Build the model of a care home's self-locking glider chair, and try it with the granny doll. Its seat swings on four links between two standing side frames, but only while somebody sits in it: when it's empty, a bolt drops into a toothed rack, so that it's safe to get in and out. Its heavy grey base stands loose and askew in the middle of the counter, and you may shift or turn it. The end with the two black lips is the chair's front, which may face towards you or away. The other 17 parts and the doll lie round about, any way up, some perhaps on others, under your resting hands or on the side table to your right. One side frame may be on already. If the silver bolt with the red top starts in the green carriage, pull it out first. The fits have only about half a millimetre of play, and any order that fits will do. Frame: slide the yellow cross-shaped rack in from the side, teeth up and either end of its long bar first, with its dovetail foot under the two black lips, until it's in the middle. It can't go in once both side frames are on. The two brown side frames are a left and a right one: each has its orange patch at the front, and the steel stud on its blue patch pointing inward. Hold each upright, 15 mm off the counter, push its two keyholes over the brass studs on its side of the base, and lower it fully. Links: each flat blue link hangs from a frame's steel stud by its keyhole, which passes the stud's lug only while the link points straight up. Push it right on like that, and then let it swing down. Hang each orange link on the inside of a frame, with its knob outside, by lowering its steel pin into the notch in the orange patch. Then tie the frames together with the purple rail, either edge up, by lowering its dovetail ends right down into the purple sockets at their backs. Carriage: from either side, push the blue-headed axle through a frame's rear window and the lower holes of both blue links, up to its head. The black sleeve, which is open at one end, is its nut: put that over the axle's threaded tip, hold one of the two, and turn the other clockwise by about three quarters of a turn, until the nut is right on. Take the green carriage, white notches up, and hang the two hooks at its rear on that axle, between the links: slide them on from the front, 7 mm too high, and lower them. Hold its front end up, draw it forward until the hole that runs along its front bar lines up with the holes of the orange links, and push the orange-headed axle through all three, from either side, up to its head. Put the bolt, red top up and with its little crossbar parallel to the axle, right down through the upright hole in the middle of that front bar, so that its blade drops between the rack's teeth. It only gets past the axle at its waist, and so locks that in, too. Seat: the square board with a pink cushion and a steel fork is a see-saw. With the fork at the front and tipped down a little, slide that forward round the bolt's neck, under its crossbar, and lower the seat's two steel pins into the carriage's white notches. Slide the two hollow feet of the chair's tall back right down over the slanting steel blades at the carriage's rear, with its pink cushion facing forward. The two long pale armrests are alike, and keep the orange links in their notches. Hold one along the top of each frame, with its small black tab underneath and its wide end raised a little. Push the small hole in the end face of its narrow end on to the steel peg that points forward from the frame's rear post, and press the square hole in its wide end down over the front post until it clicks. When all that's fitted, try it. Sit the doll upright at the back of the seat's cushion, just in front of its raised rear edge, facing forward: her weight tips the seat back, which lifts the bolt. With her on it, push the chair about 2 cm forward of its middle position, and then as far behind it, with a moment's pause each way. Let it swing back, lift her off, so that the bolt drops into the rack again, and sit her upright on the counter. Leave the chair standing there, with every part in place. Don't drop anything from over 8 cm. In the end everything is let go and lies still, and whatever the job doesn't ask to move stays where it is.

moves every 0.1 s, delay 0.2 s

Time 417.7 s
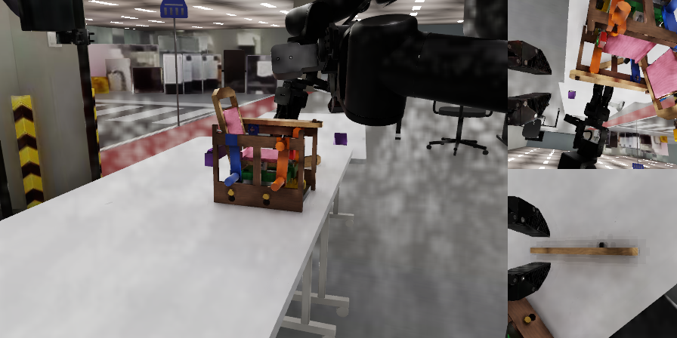C516 R521567533480598491545500411036e592456561 L544524465503541591495409541026e598502353

R500521499
R497516500
R497515499
R499509499500500500464
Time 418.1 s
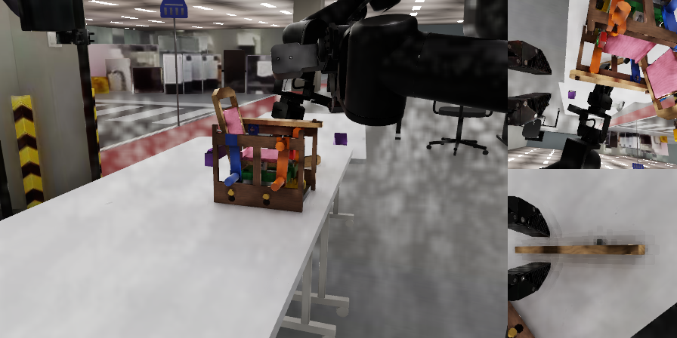C516 R519576532481598490544499410036e589461557 L544524465503541591495409541026e598502353

R500503499500500500464
R500500500500500500475
R500500500501500500490
R500500500501500500490
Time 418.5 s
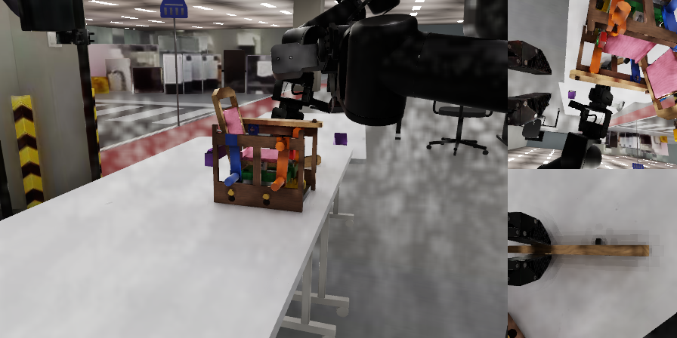C516 R519580531481598490544499410011e587463556 L544524465503541591495409541026e598502353

R500500500500500500490
R500493500
R500486500
R498473500
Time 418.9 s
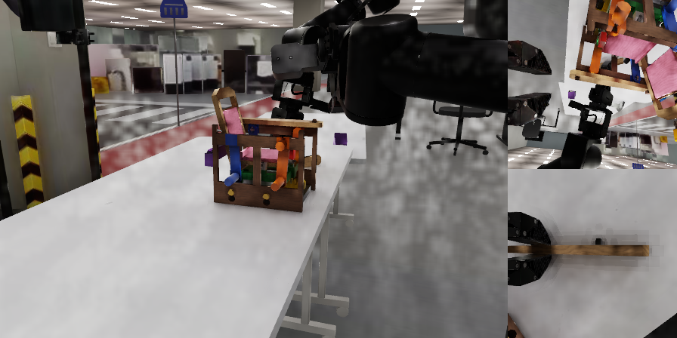C516 R519579531482598490544499410011e588462556 L544524465503541591495409541026e598502353

R496462500
R495474500
R495490500
R499498499
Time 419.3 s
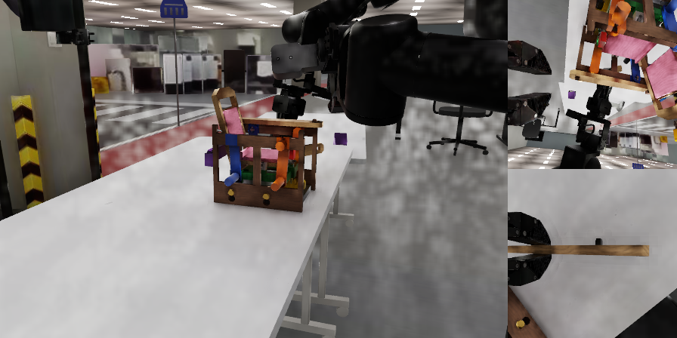C516 R520570531482598490544499410011e589458559 L544524465503541591495409541026e598502353

hold
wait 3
L492493510502500504526
L483485520504500507526
L480480525506500508519
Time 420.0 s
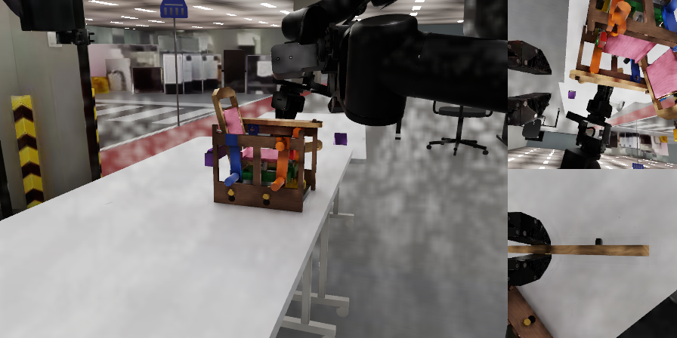C516 R519569531482598490544499410011e589457559 L544523465502541591496409541029e598503354

L487488517504500506507
L488487516504500506500e487502505
L484483521505500508500e482503506
L481480524506500509500
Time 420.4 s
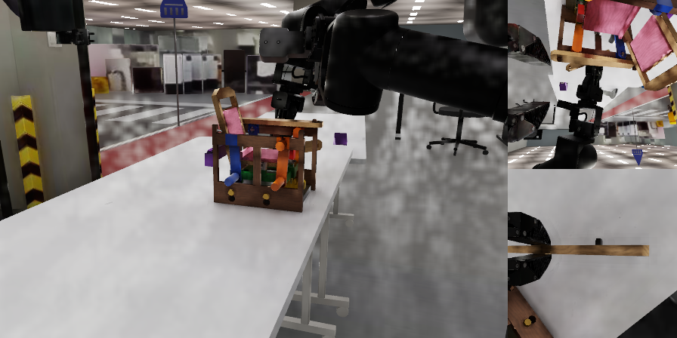C516 R519569531481598490544499410011e589457559 L537517473498535594506406535052e593505359

L488486516504500505500
L489485515504500506500
L486480520505500509500e481501505
L485475523506501510500e476500505
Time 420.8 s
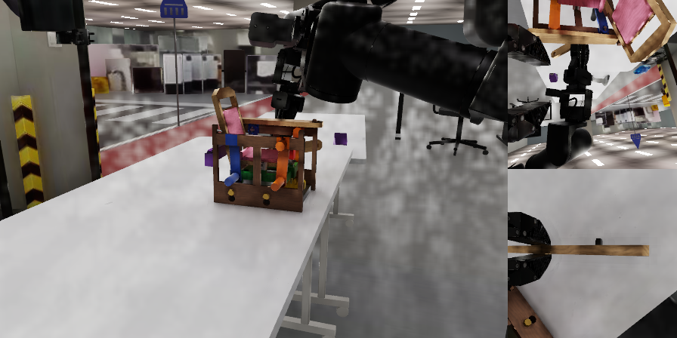C516 R519568531481598490544499410011e589457559 L530510481494528596516406529052e586507363

L491485515503501507500
R497478493494502500490 L489478519505501509500
R495456485489505500490 L485467527508501514500
R489445484487507501490 L486459529509502517500e471497512
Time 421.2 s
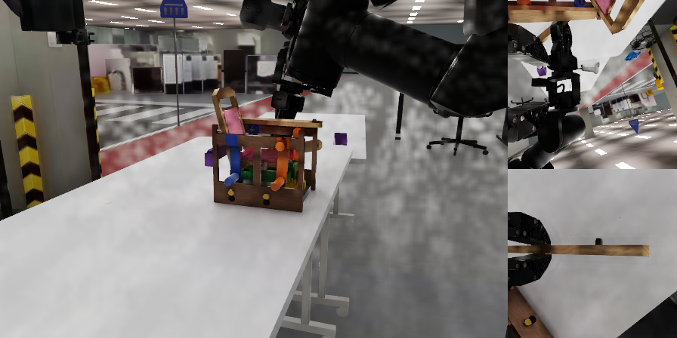C516 R520567530482598488543497410011e590456560 L525502488492521597529407522052e579507366

R490446483487506501490 L490460527509503517500e468494507
R491447483487506501490 L494463524508504517500
R491447483487506501490 L497463522508504517500
R491447484487507501490 L500463521508504517500
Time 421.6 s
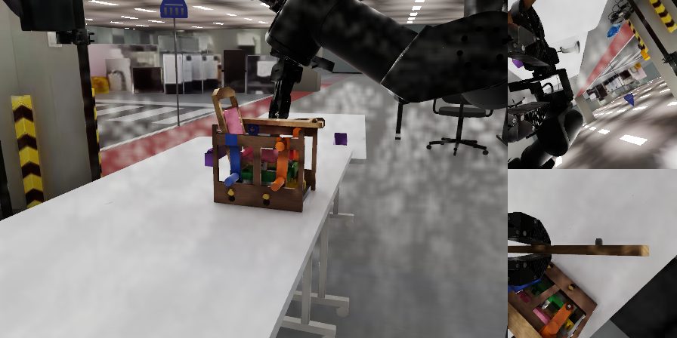C516 R517546523481594472535480408011e593450563 L520486499491506599551415509052e569506371

R491446484487507501490e507494503 L504463519508505516500e473491507
R491447484487507500490e505496502 L507465517507505516500e472489503
R491449482486507500490 L508470516506505517500
R491460482485508500490 L513471514506506517500
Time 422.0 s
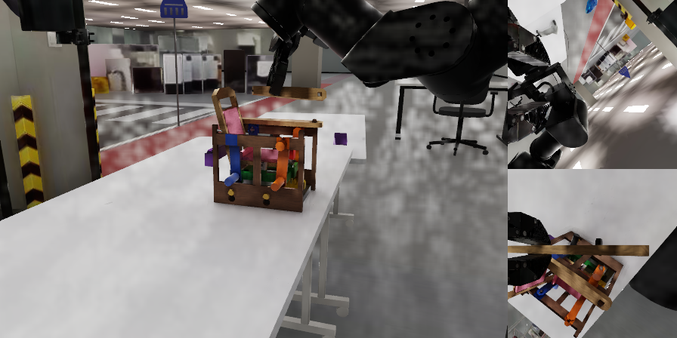C516 R515524515477587456526461411011e596445565 L520470507498492600571430496052e559503376

R490467482484509501490 L514472513506506517500
R491477482484509500490 L516473511506507517500
R492484481484508499490 L518475510506507517500e476485503
R492491480484508499490 L519479508505507517500e476484501
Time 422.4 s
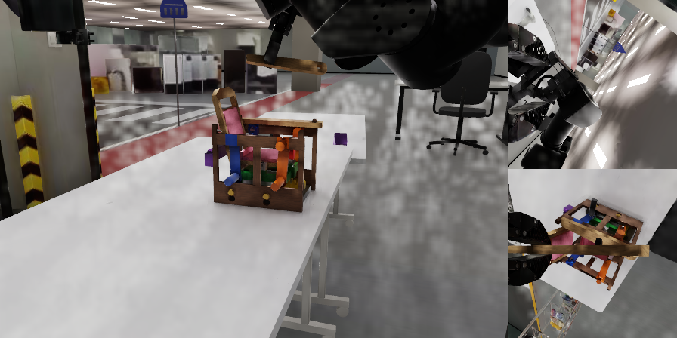C516 R511507506471574439516442421011e599444566 L525459513509484598586451484052e551499379

R492495480483509500490 L521484507503508517500
R494499478483508499490 L521486505503508517500
R495501478484508499490 L521487504504508517500
R494501478483508499490 L522491503503508516500
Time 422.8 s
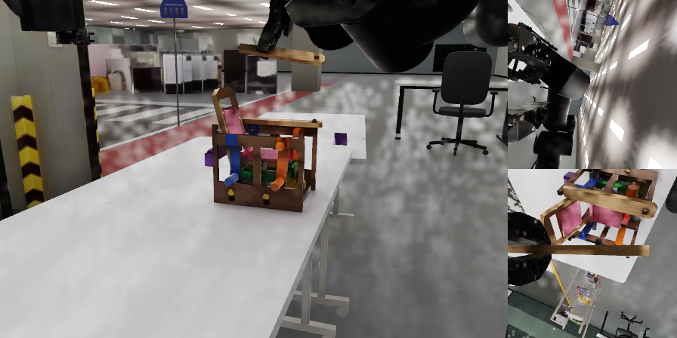C516 R507501497463558427507424436011e602447566 L533450516525482595593476471052e542494380

R496503477483508499490e508519497 L522493502503508516500
R495504477483508499490e507521496 L522496500502509517500
R495502476483507499490 L521499500501509517500e482482501
R494502477483508499490 L520502498501508517500e483482500
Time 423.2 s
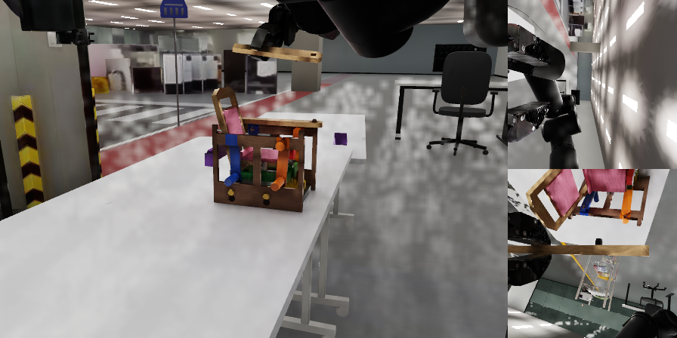C516 R504501488454539421501410456011e605453566 L543446516541485590591501459052e536489382

R494502476483508499490 L520505497501508517500
R496504475483507498490 L519507496500509517500
R496503476483507498490 L517509495500509517500
R499504485490504499490 L514512494499509516500
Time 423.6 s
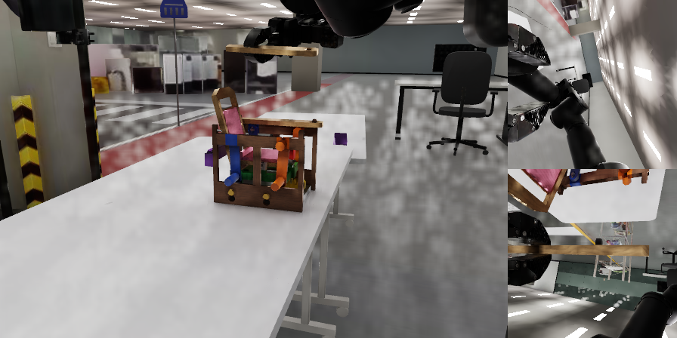C516 R500500479444519419496402479011e607460564 L552447515554496584582524448052e530482383

R502505494497501499490 L514514493498509516500
R500502500 L511515492498508517500
L509517490498508517500
L506519489497509517500
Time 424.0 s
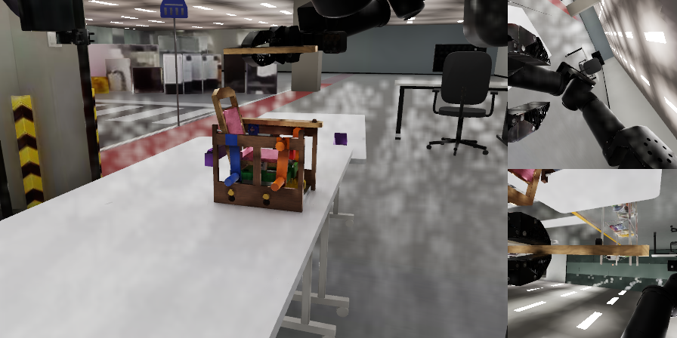C516 R500500475440510420494401491011e607464562 L558452512564512576566542437052e526477384

L505520489497509516500
L501520488496508516500
L499522487496508517500
L496521486496508517500
